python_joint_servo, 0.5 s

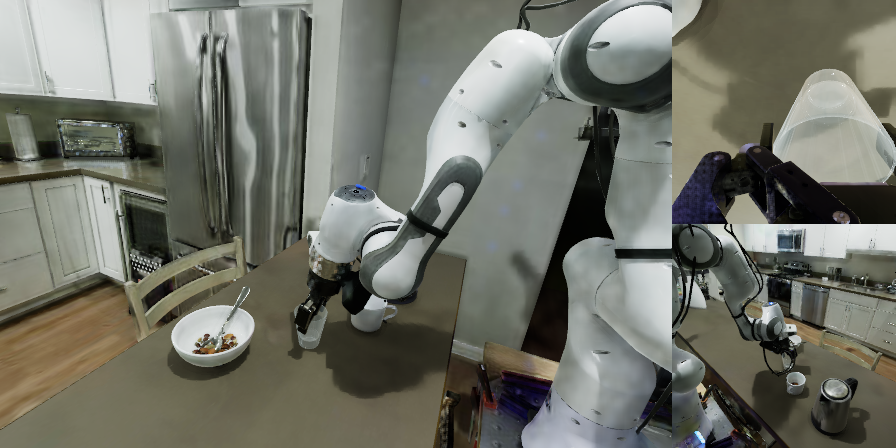R joints 18 8 -20 -146 -24 170 22, 522 -8 64, 27 -14 -95, 0 99 -14, 76. Camera 228 555 530, 38 -86 -34, -90 -43 8
arm.servo_j([0.320, 0.146, -0.340, -2.543, -0.416, 2.962, 0.384])
arm.gripper.move(0.076)

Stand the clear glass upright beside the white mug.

arm.servo_j([0.319, 0.035, -0.331, -2.556, -0.396, 2.851, 0.348])
arm.gripper.move(0.036)
